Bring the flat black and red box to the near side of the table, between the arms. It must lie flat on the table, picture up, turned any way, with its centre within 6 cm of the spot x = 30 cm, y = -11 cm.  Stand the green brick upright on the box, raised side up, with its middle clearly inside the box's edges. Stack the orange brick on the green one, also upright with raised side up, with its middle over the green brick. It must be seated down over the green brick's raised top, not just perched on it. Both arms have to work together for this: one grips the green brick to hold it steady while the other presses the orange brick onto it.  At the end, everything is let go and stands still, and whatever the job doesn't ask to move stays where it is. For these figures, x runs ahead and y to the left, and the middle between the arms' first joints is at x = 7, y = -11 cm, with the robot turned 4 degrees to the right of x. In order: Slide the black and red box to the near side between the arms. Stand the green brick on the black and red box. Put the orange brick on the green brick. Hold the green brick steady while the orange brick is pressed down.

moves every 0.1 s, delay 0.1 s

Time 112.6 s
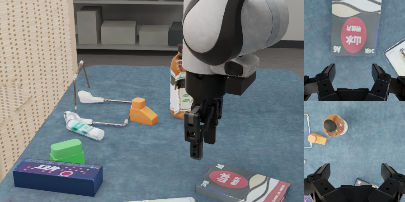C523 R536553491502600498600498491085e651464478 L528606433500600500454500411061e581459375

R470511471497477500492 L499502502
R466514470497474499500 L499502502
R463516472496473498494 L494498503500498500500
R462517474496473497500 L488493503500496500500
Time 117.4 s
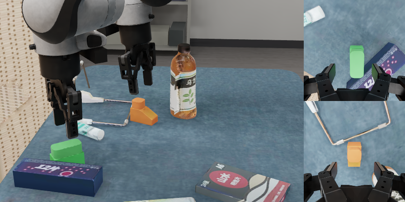C523 R497601501509599495547500588062e581465485 L460601445501600500552500414061e548481388

R503500499 L502499499
R503500499 L502500499
R503501499 L502500499
R503501499 L502501499
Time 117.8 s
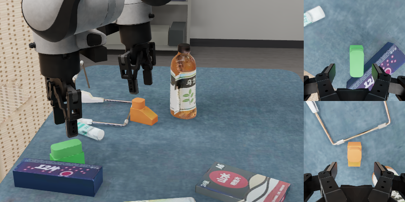C523 R497601501509599495547500588062e581465485 L460600444500600500552500414061e548481388

R502500499 L502501499
L502501499
hold
hold
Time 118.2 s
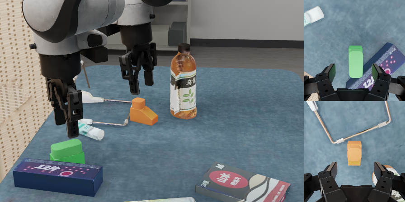C523 R497601501510599495547500588062e581465485 L461601444501600499552499414061e548481388

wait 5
R500510499 L504506502
R500520498 L510513503
R500529498501501501493 L510522504500499501491
R498535499501501501493 L509527504500499501491
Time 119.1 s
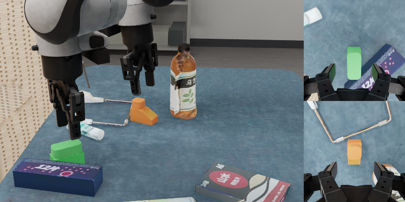C523 R498602500510599495547500588062e581465485 L462602444501600499552499414061e548480388

R496538500501501501494 L505528504501500501492
R494534502 L501524504
R493531503 L497523505501500501495
R492526503 L495521505501500501495
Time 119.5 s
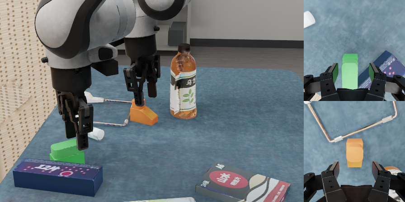C523 R500609499509599495548500588056e578466484 L466607444501600499552499415052e548481388

R492523503 L494520505
R492521503 L494518505
R491520503 L494518505
R492521503 L494518505
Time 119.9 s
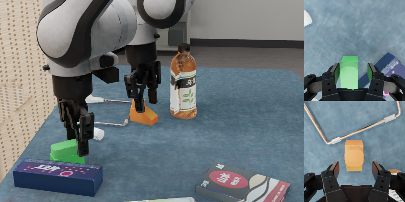C523 R500612499510599495548500588056e575468484 L466611444501600500552499415047e547482389

R492521503 L494518505
R492520503 L494516505
R492517503 L494513505
R491514503 L494510505
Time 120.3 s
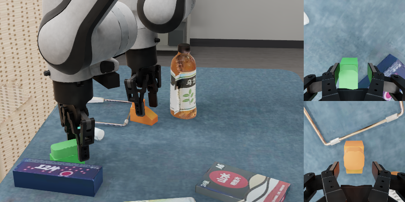C523 R500615499510599495548500587056e574469484 L466613444501600500552499415047e546484390

R491512503 L493509505
R491511503 L494507505
R491511503 L494506505
R491511503 L495503504
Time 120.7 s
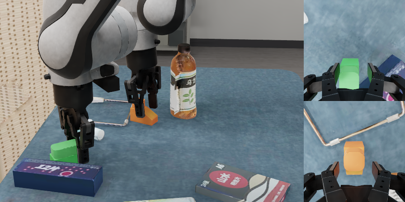C523 R500616499509599495548500588056e573469484 L465615444500600500552500415047e545485390

R492509502 L496501503
R493506501 L498499502
R495502501
R497499500 L502499499
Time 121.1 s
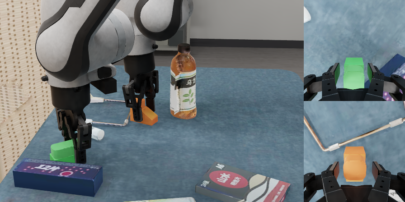C523 R498619500509599495548500588056e570471484 L464616445499600500552501415047e544486391

R500497500 L502499499
R502496499 L502499498
R503496499 L502499498
R503497499 L502499498
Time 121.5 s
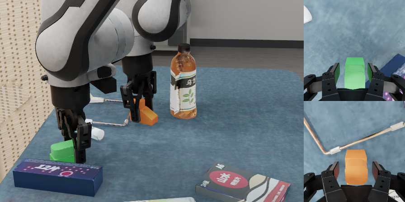C523 R497619500509600496547500588056e569472484 L464616445499600500552501415047e544486391

R503497499 L502499498
R503497499 L502499498
R503497499 L502499498
R503497499 L502499498
R503497499500500500460 L502499498499500499460
R503497499500500500460 L502499499499500499460
R503497499500500500460 L501499499500500500460
R503497499500500500461 L500498500500500500470
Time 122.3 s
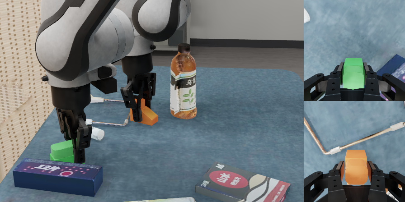C523 R497619500509600496547500588034e570472484 L464616445500600500552500415029e544486391

R503498499500500500471 L500499500500500500471
R503499499500500500471 L500499500500500500471
R502500500500500500471
hold
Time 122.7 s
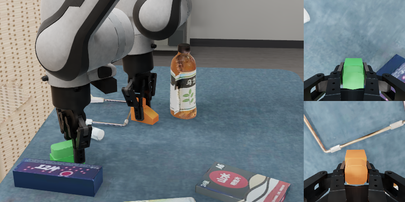C523 R498618500509600495547500588029e570471484 L464616445500600500552500415029e544486391

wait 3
R499490498 L500488502
R498480496500501500490 L500478504
R498472490500507500490 L506467503
R498467485500512500490 L512459502
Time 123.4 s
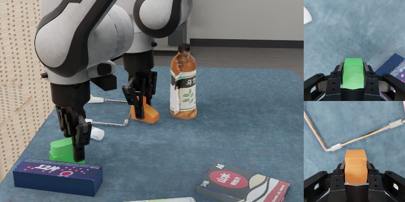C523 R498616499509599495548500588029e572470484 L464614445500600500552500415029e545485390

R499468482501517500490 L524460497500497500490
R501472481501519499490 L535464492500496500490
R504477482501519499490 L543470488500495500490
R506481484501519499490 L549476486500494499490
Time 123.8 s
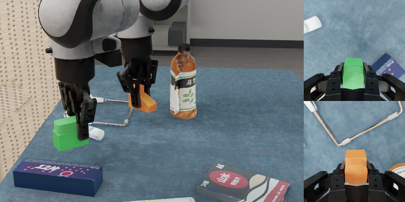C523 R497607495507599493560501580029e578466484 L468602446500600499554500416029e551478388

R507483486501520499490 L553480484501493499490
R507484486501520499490 L554483484501493500490
R506488490501515499490 L541488488501495500490
R506489489501515499490 L541491489502495501490
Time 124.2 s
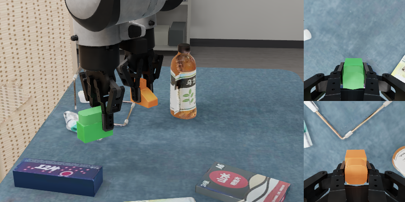C523 R498602490506599492572501569029e583464483 L481596442501600498560497420029e561470383

R507489488501517499490 L541493490503494501490
R509488487501519499490 L546495489503493501490
R507490489501515499490 L537497492503494501490
R509490489501515499490 L540497492503494502490
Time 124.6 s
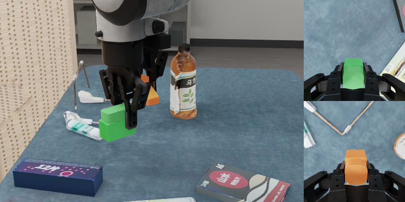C523 R499599487505599491581501558029e587462482 L492594439502600497564496423029e568465380

R510490489501516500490 L542497492504493502490
R512490487501518500490 L547498491504492502490
R509492490501514500490 L538499493504494501490
R510492490501515500490 L540500492504494501490
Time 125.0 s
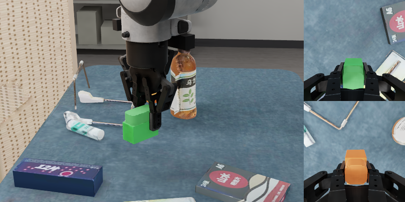C523 R502596484505599491589500546029e591461482 L503593436501600497568497427029e575461376

R511492489501516500490 L541501491504493501490
R512492488501519500490 L546503490504492501490
R509494490501515500490 L537502494504493501490
R510494490501515501490 L539504493504493501490
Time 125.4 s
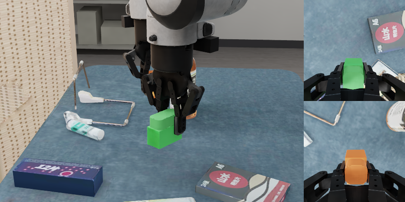C523 R505594481504599490594500533029e595459482 L514594433501600496573497431029e582459373

R511494489501516501490 L540506493504493501490
R513494488501518501490 L545509492504492501490
R510495490501514501490 L535507494504494501490
R511495489501515501490 L536510493504494501490
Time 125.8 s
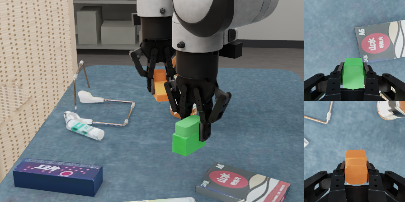C523 R508593478503599489598499520029e599458482 L526597430501600496577497436029e587457370

R513495489501517501490 L536512493504493501490
R514496488501518501490 L539515492504493501490
R519495486502522501490 L539520493504493501490
R523495485502525502490 L537522493504494502490
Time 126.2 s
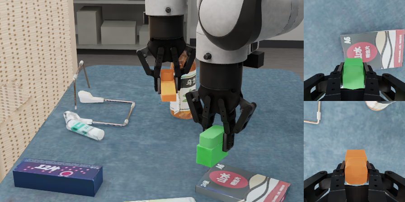C523 R512592476502599489600498505029e604457482 L536601428502600497580497440029e590457369

R527494485502527502490 L529521495504495502490
R530493487502527502490 L522518497503497501490
R533493490502528502490 L514516499503498501490
R533493492502528502490 L508516502503498500490
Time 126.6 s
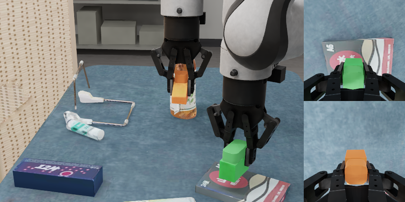C523 R520591471500599489598498480029e612457482 L545607425500600497582498443029e591457370

R524494497502521502490 L504513504503498500490
R522494500502518502490 L502514505
R519494502501516502490 L501514505
R517495502501516502490 L501514505
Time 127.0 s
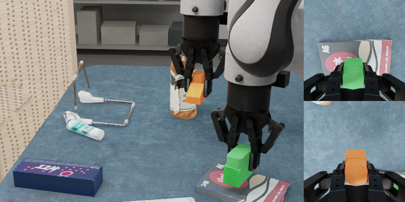C523 R529590469498599490592498460029e623457483 L546609425500600498583499444029e591457371

R514495502501514502490 L501514505
R512495501501511502490 L500512505
R509495501501509502490 L500510505
R508495501501507502490 L499508505
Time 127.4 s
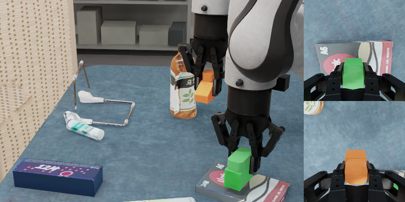C523 R534590469497599490587498451029e629457483 L547610425501600498583498444029e589457372

R508495500501507502490 L499507505
R508495500501507501490 L499506505
R508495500501506501490 L499506504
R505495500501505501490 L500505502
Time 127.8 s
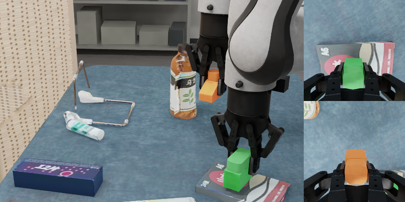C523 R536589469496599491585499447029e633458483 L546611425500600499583500444029e588458373

R503495500501504501490 L500503501
R501496500500504501490
R500496500500503500490 L498499501
R499497500500503500490 L498498501
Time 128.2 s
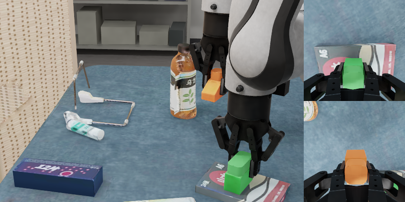C523 R537589469495599491584500446029e636459483 L547613426501600500583499444029e586458374

R499497500500503500490 L498498501
R499497500 L498498501
R499497500
R499497500
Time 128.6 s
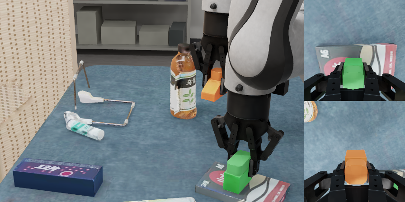C523 R537589469495599491583500445029e636459483 L546612426500600500583500444029e586458374

hold
hold
hold
hold
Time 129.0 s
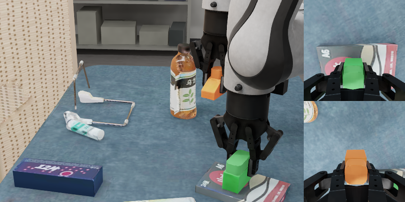C523 R537588469494599491583500444029e637459483 L546612426500600500583500444029e586458374

hold
L501500499499501500529
L501500499499501500529
L501500499499501500529
L500500499500500500520
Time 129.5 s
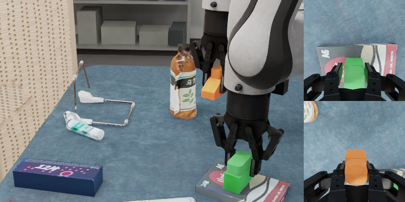C523 R537588469494599491583500444029e637459483 L546612426500600500583500444044e586458374

L500499499500500500508
hold
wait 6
L499498498503500498500
L498497497506500496500
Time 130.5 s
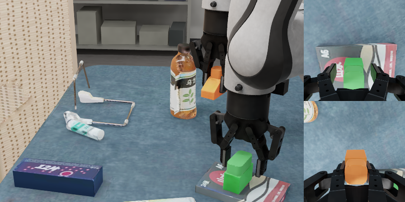C523 R537588469494599491583500444029e637459483 L546612426500600500583500444058e586458374

L497495494512501492500
L496494493516501490500
L496493492519502489500
L495493492522502487500
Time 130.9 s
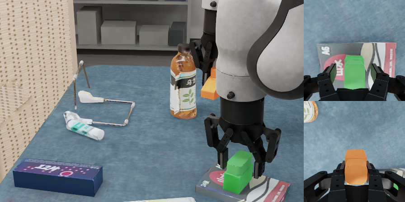C523 R537588469494599491583500444029e637459483 L545612424509599510584498446058e586458374

R501501493 L493493493523502486500
R502502486 L491494494524501486500
R503502473 L489495494524500487500
R504503462 L488497493523500487500
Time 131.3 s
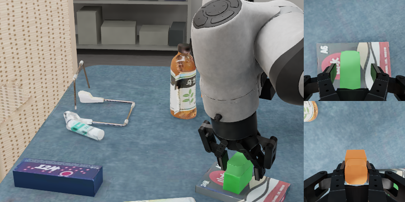C523 R538588468494600492583500444029e637459482 L545611422524592532583498444058e585458371

R506504451 L488501493522500487500
R506505446 L488505493521499487500
R504505455 L490510495516499490500
R503508455 L490514495514500491500
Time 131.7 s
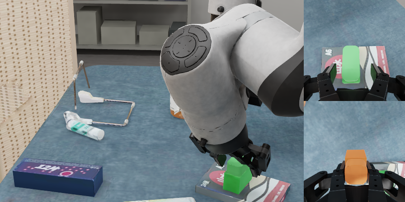C523 R540588457495600493583500445029e637459482 L543607419536578552583499444058e580458368

R502510454 L491515496514500491500
R501510460 L492514497512500492500
R502512456 L490515496511499493500
R502513454 L490516495511499493500
